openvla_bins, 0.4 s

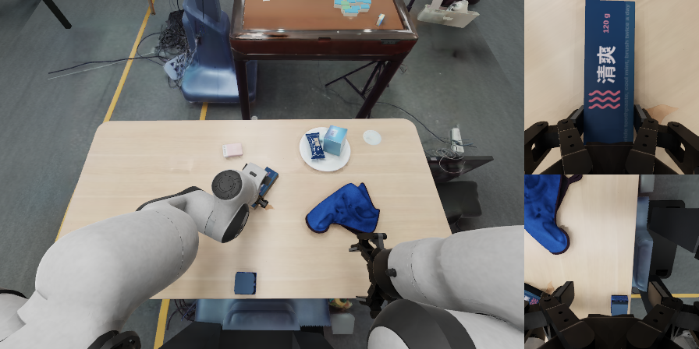R 202 208 461, -15 41 90, -1 91 -41, 85. L -29 81 804, 15 18 97, 83 51 -22, 51. Camera 794, -1 -39 -92

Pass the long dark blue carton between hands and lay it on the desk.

111 118 146 128 104 127 255 129 123 90 127 131 136 33
